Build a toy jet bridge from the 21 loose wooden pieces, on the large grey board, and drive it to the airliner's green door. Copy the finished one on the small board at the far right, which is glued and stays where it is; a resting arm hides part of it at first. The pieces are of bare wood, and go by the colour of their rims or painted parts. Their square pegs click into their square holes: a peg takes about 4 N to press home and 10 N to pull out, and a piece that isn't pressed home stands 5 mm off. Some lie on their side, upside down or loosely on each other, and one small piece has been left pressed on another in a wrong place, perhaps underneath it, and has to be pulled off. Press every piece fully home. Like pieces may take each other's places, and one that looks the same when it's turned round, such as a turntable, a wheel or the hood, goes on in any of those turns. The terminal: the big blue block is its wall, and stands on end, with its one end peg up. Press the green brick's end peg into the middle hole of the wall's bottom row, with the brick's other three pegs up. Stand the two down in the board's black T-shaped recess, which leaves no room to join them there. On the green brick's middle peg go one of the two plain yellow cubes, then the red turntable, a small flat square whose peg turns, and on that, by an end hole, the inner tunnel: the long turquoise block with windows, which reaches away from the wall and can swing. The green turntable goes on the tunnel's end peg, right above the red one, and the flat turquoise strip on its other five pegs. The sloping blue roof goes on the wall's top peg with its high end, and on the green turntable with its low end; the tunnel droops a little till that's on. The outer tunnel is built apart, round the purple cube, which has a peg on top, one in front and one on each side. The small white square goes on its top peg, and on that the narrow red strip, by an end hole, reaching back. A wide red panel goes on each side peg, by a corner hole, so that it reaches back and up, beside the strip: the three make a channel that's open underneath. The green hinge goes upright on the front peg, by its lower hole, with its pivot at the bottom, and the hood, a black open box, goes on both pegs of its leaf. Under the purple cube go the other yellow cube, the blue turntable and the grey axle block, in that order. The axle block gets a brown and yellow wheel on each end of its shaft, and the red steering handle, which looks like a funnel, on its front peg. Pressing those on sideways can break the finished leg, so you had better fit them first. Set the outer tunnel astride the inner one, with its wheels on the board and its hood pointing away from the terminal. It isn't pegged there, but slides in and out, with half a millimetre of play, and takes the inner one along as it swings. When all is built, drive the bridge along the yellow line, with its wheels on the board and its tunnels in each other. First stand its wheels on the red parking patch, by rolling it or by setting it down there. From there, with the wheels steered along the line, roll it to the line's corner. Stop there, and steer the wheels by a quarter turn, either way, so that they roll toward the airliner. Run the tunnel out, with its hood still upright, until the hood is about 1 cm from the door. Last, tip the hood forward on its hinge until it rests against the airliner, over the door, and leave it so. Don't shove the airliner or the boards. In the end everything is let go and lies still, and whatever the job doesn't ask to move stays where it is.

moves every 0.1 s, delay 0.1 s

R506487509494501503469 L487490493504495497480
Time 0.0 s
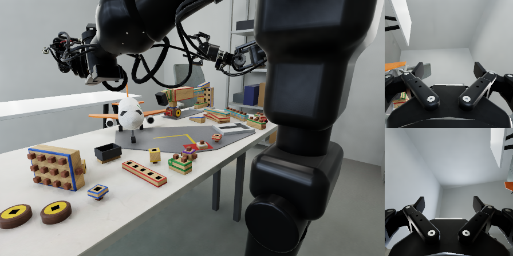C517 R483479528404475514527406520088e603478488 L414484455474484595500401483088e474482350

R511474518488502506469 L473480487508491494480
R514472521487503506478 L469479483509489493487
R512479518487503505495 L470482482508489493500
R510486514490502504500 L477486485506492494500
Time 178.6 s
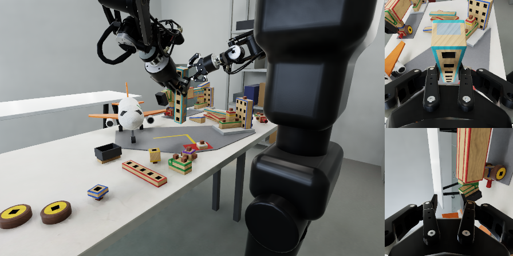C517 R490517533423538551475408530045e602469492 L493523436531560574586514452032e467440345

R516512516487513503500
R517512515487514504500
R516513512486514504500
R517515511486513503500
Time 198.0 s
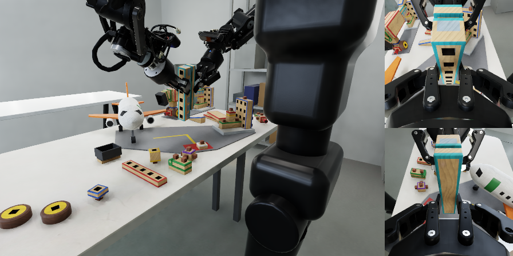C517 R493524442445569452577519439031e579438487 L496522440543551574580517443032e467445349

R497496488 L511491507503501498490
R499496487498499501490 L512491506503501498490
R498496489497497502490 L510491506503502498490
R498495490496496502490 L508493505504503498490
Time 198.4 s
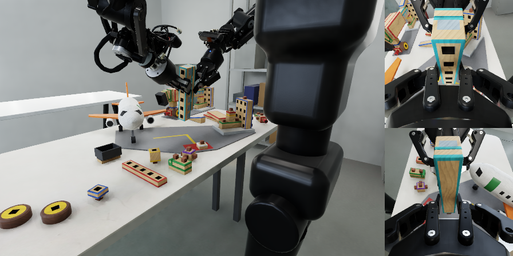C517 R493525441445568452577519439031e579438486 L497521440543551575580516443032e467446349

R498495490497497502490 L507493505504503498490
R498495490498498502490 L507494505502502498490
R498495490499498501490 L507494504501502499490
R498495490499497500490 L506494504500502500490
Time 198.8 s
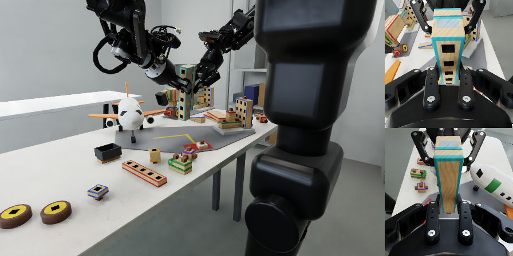C517 R493525441445568451577519439031e579438486 L497521441544549575580516442032e467446350

R498495490500498500490 L506493504500501501490
R498495490500500500490 L506493504500500501490
R498495489 L507494503
R498494490 L506493504
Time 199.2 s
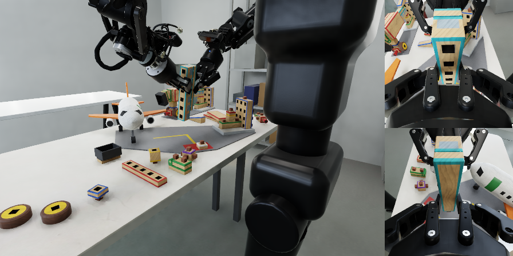C517 R493525441446570453577519439031e579438486 L497521441543552574580517442032e467445350

R498494490497498502490 L506494504503502498490
R498495489496498503490 L506494504504502497490
R498495490496498503490 L506495504503501497490
R498494491498498502490 L506494505
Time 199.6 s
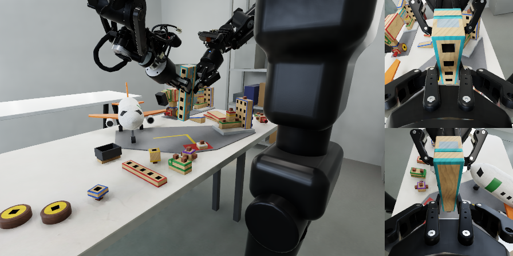C517 R493525441445569452577519439031e579438486 L497521440544550574580516442032e467446350

R498494491 L506494505
R498494491 L506494505
R498494491498498501490 L506494504
R498494491498498501490 L506494504
R498494491498498501490 L506494504
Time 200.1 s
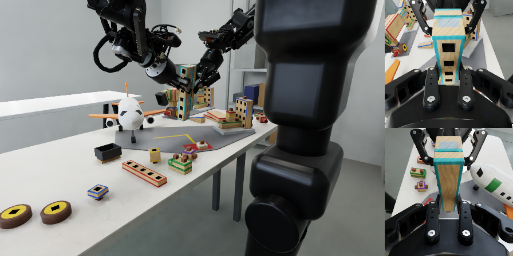C517 R493525441446569452577519440031e579438486 L497521441544550574580516442032e467446350

R498495490 L506495504
R498495490 L506495504
R498495490 L506495504
R498495490 L506495504
R498495490 L506495504
R498495490 L506495504
R498495490 L506495504
R498495490 L506495504
R498496493499500500490 L504496503503501499490
R498497496501500499490 L501498501504501497490
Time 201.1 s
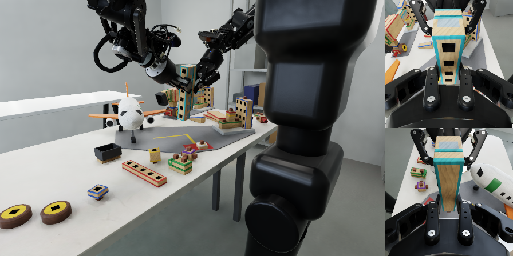C517 R493525441446570453577519439031e579437486 L497521441545549575580516442032e466447349

R499498498502501498490 L499499500505501496490
R500499501503501498490 L498501499504500496490
R500500502503501498490 L498503499503499497490
R499500502 L498503499e499509494
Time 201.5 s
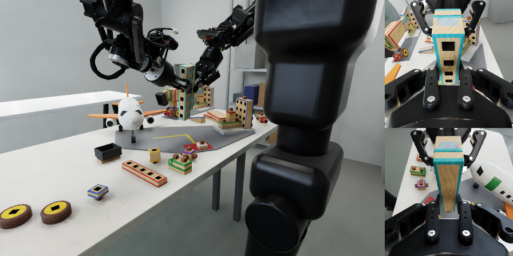C517 R493524441448572455577519440031e578436485 L497520441548542577580516442032e466450349

L498503499e499506495
L498501498
L497501498
L498502498
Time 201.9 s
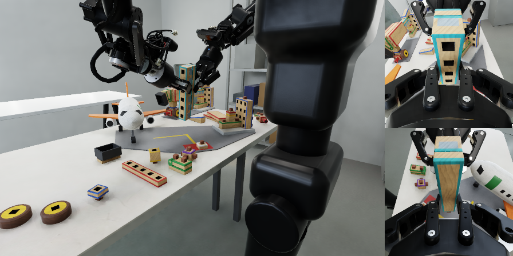C517 R493524441448573456577519439031e578435485 L497520441547542578580516443032e466451348

L498502499
L498502499
L498501499
L499501499
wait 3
R500500500 L500500500
R500499499 L501499500500501500490
R500499499500500501521
R500499499500500501521
R509489506499499500518 L497488486495502503490
R518480512 L492476474490502506490e502468475
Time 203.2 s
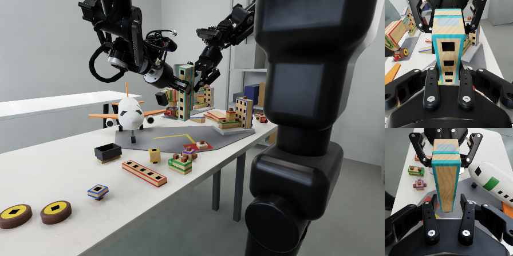C517 R493522442447572455577519439050e579434485 L497521438548546575579514441032e466448346

R513485511 L486473470488502508490e504464473
R506497505 L486478471489503508490
R505503500 L490485478492503506490
R504503499 L489492478491503507490
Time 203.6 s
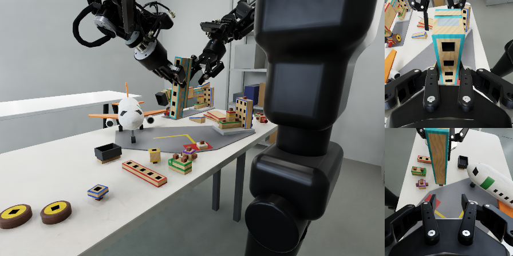C517 R496518445446572455577519439050e583432486 L491514424544565562576511436032e468436337

R504503499 L488498471488504509490
R504503499 L491497480492503507490
R502502500 L490502482492502507490
L487508475489503509490e506482505
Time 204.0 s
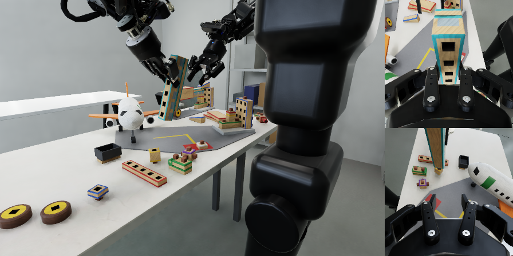C517 R496518444447572455577519440050e583432486 L486517414538578550573509432032e470430336

L490506480492503507490e506482508
L490507483492504507490
L487512479490505509490
L487510481492504508490
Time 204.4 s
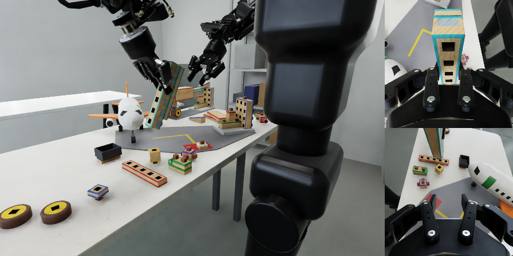C517 R496518444447572455577519439050e583432486 L480522404530588537569507428032e472425338

L486509483492503508490
L482513479490504510490e505489514
Re498495497 L485511482492504508490e505488516
Re498495497 L483509483492504509490
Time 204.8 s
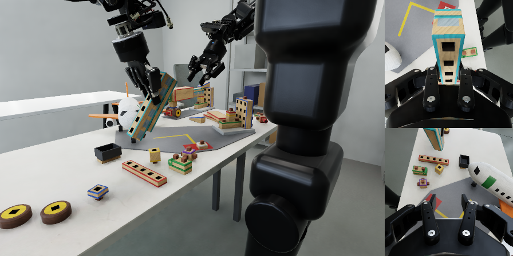C517 R497519444448572455577518439050e583432486 L474527397522594526566506425032e473423341

L478510480491505511490
L482508484493504509490
L481506485493504509490e506491518
L476507482491505511490e508490523
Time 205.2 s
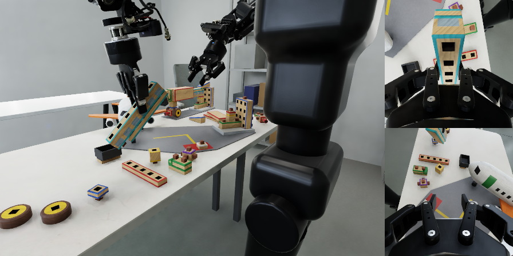C517 R497519444448572455577519440050e583431486 L466531388509598515561506421032e475420346

L479505486492504510490
L478506488493504510490
L473508485492505512490
L479506488493504509490e506498522
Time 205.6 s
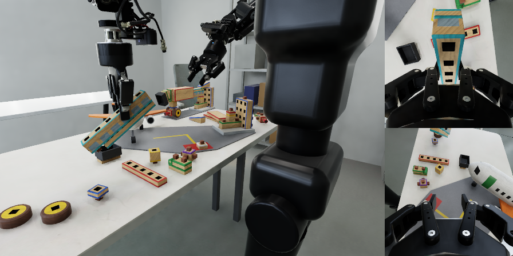C517 R496519444447572455577519440050e583431486 L455535381493600503556506417032e476419353

L479508490493504509490e506501527
L471510490492506513490
L479509492494505510490
L482513495494505509490
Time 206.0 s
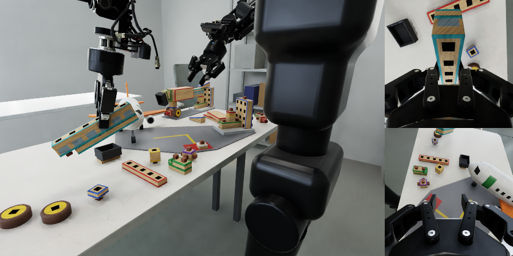C517 R496519444447572455577519439050e583431486 L445539377479598495551506414032e478421362

L475518496492505512490e502518529
L481515497493504509490e503516527
L484518500494505509490
L479523502494506511490
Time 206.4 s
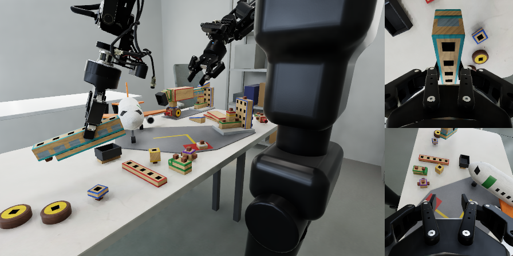C517 R496519444447572455577519439050e583431486 L435545375463592488545507411032e478428370

L484523502494505509490
L487526505495505508490
L488528507496505508490
Re498496497 L491528507496504507490
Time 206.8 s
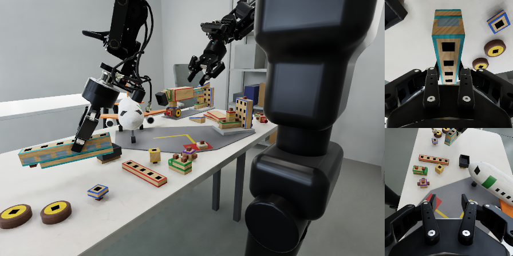C517 R496519444447572455577519439050e582430485 L426556376449584484538506408032e478440377

Re498495497 L494521506497503505490
L499518505498502502490
L501516504
L501514503
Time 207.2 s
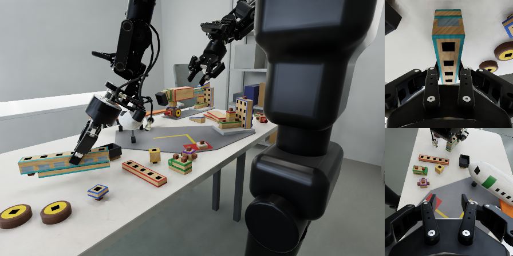C517 R496519444447572455577519440050e582430485 L425562377445582483536505407032e478449380

L501511503
L502510503
L503506503
L503506502
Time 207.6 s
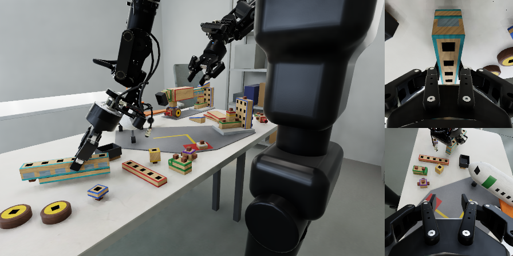C517 R496519444447572455577519439050e582430485 L425566377445582483536504407032e478453380

L502507502
L502509503
L502508503
L503505503
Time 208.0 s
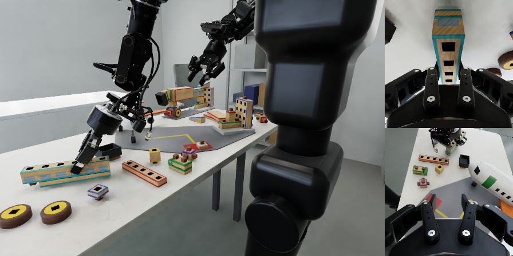C517 R496519444447572455577519439050e582430485 L424568377445582483536505407032e478455380

L502502502
L502501503
L502501503
L502501503
L502501503
L501500502
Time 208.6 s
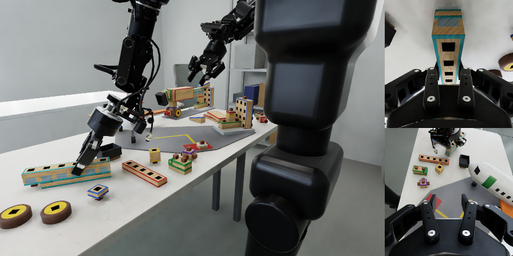C517 R496519444447572455577519439050e582430485 L425569377445582483536504407032e478455380

hold
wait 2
L501500501500500501520
L500500500500500501520
L503483501500500501517
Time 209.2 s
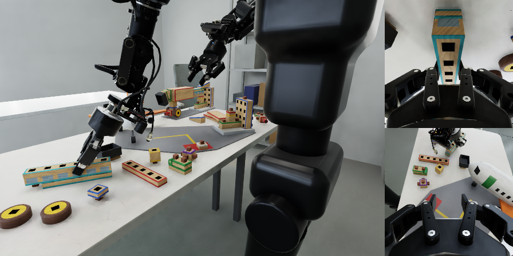C517 R496519444447572455577519439050e582430485 L426568377445582483536504407048e479452380

L506465501
L488468497499500505507
L475481492498499508507
L473490487497499508505
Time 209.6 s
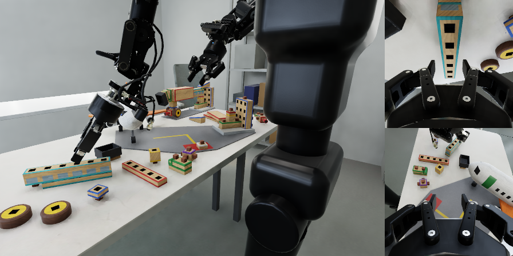C517 R496519444447572455577519439050e582430485 L421558376440578482535505407056e479448381

L479493489497499506500
L488496492498499503500
L490499494499500503500
L489502493499500503500
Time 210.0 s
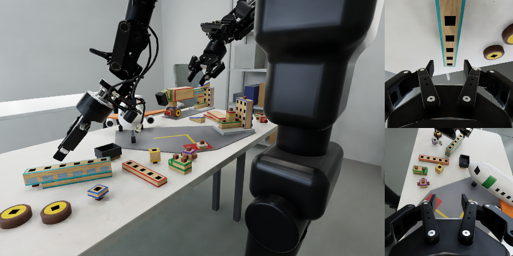C517 R496519444447572455577519439050e582430485 L416557375437575480535505407056e479449380

L488502493498500504500
L490501494498500503500
L492501495
L493502496499500502500
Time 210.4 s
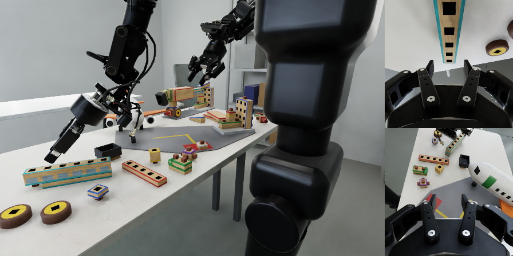C517 R496519444447572455577519439050e582430485 L411557373434572479535505406056e478452380

L493502495499500503500
L493502495
L495501497
L498500498
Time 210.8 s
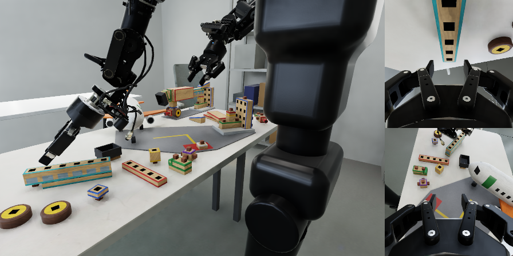C517 R496519444447572455577519439050e582430485 L409558372432571479535505406056e478454379

L500500498
L500500498
L500500498
L500500498
L500500498
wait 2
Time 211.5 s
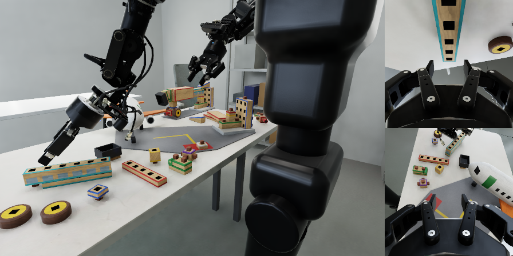C517 R496519444447572455577519439050e582430485 L409558371432570479535505406056e478454379

hold
hold
L498500500500499501500
L496499500
L497499500
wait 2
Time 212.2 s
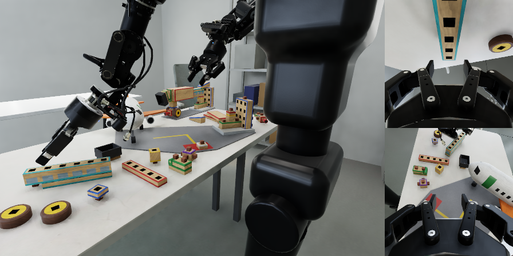C517 R496519444447572455577519439050e582430485 L408558371432570478536505407056e478456379

hold
L497509500
L494515499
L496516498
L497513498
L497511499
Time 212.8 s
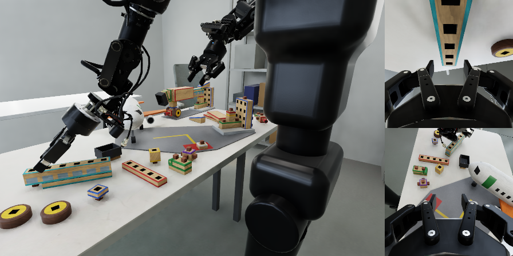C517 R496519444447572455577519439050e582430485 L406563371432570478536505407056e478461378

L497509499
L497508499
L498505500
L499505500
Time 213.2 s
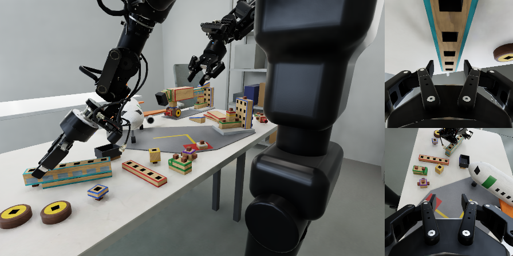C517 R496519444447572455577519439050e582430485 L405566370432570478536505407056e478465377

L498506500
L498508499
L499505500
L501502500499500499460
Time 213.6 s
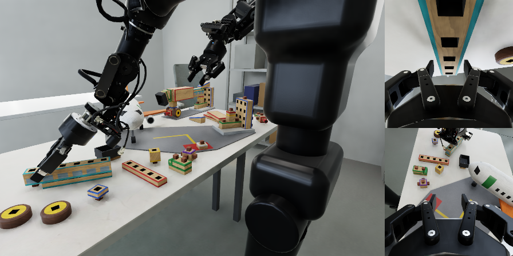C517 R496519444447572455577519439050e582430485 L404568369432570478536505407056e478468376

L500500501499500499460
L500500502500500500460
L500500501500500500468
L500500501500500500468
